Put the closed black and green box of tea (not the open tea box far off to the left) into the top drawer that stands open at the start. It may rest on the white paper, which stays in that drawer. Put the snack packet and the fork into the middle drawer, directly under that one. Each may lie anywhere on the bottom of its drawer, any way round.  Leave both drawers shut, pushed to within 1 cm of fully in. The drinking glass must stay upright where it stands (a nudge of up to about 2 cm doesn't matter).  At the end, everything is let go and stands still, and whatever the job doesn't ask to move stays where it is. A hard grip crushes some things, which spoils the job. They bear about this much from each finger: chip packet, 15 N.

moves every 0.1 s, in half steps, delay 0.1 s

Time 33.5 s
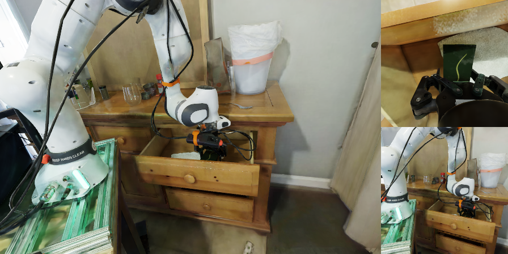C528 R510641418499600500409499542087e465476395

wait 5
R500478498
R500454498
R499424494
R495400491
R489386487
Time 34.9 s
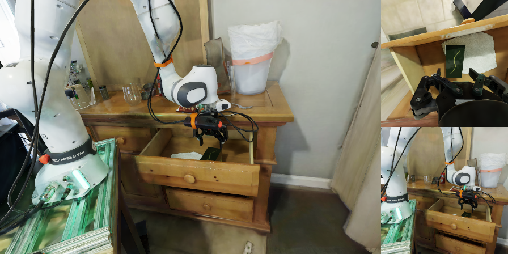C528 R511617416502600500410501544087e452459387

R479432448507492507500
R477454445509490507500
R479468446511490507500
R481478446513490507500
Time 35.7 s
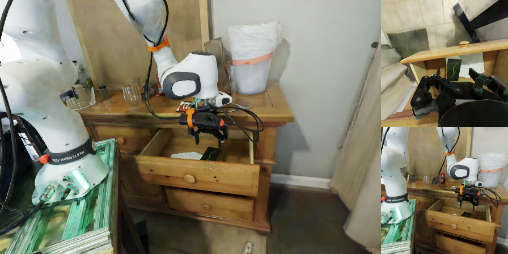C528 R507607399499600508408496538087e444450373

R489490449514490505500
R491490449514490505500
R491490449516490506500
R491492449516490504500
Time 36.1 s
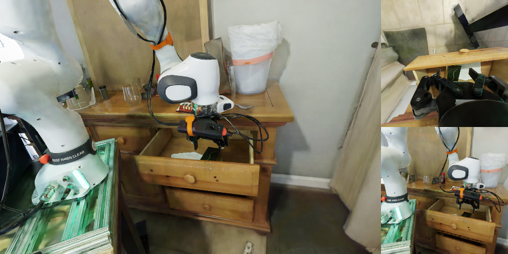C528 R506607390497599513406493535087e443449368

R493496449518490504500
R495504453518488504500
R496512457520488504500
R502536462521490506500
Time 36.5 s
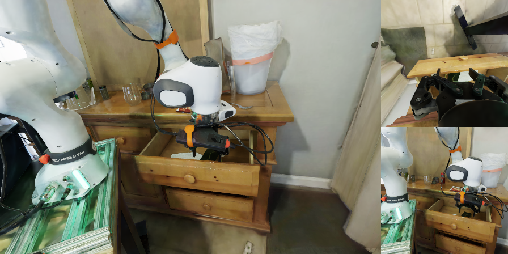C528 R504607380495598518405490531087e442449362

R505560466525494509500
R514580481525496511500
R524594496525498511500
R533602511525500509500
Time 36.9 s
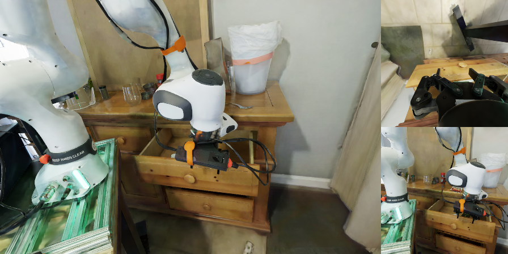C528 R502615372491596525405484527087e447455354

R536606518523500508500
R538608518521500506500
R539610514519502506500
R539610512520502504500
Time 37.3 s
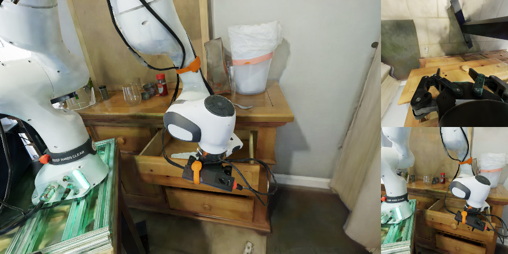C528 R503626373487594532406478526087e457464347

R539612510520502504500
R540596520518502502500
R541580532518500502500
R540554546516500500500
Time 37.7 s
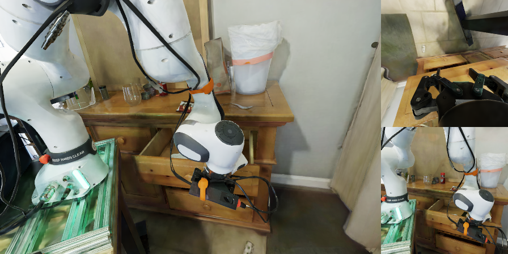C528 R505639375484591538408473527087e465476342

R539532556514500499500
R536516558512500499500
R535508556512500499500
R531506553510502501500
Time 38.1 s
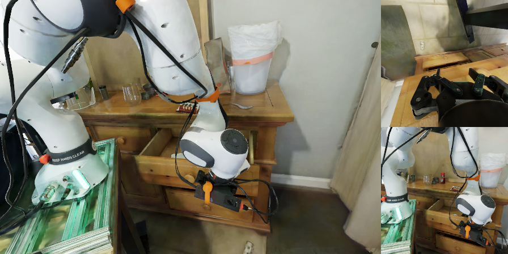C528 R507644380484590541407472525087e468482340

R529506551510504501500
R527508555512506503500
R528508559512506503500
R531508571514506503500
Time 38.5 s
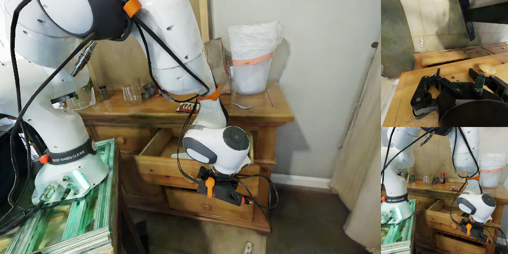C528 R509643385484589543407471524087e469484341

R536508584516506504500
R540506607520508504500
R544506625521508506500
R540506607519508506500
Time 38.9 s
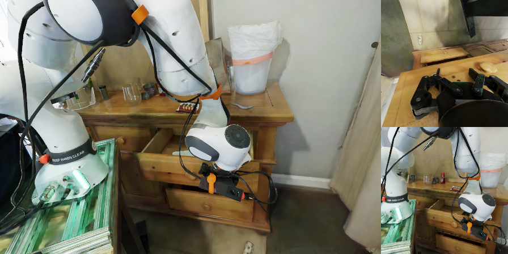C528 R511644392484587546408470525087e471486342

R541504611519508506500
R541504613519508506500
R541504609519508506500
R542504617519508506500
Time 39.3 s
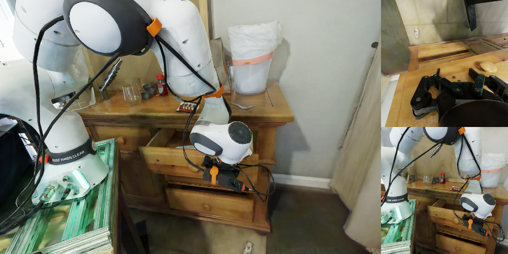C528 R515644405483585550409467524087e473490345

R544502623521508506500
R542502617521508506500
R544502621521510506500
R544502623521510506500
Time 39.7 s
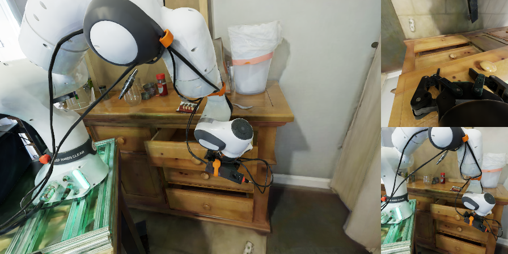C528 R518644417483582554409465524087e476494348

R543504615521508506500
R543502613521508506500
R542502607519508506500
R538502598519508506500
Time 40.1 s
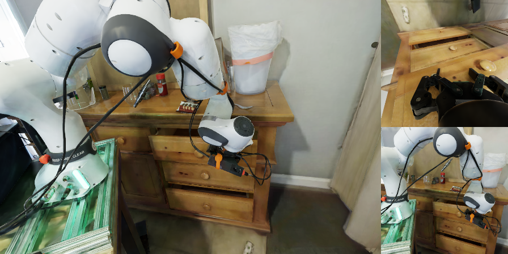C528 R521644430483579559410463524087e478499351

R533502576516508506500
R529502569516508506500
R528500561516508506500
R525500553514506505500
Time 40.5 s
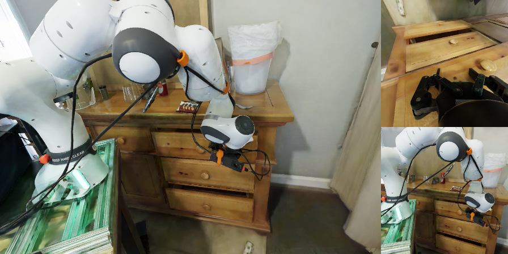C528 R523644437483577561411462524087e479502354

R525498553514506503500
R525498551514506503500
R523498553514506503500
R523498553512506505500
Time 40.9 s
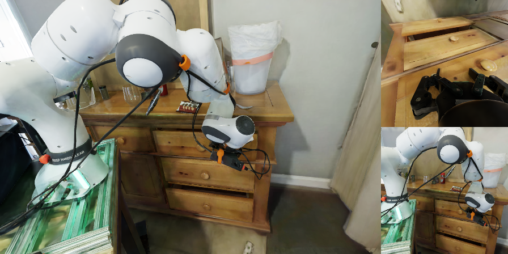C528 R524645440483576563411461523087e480504354

R523498553512506505500
R523498553512506505500
R521496546512506505500
R520496540512506503500
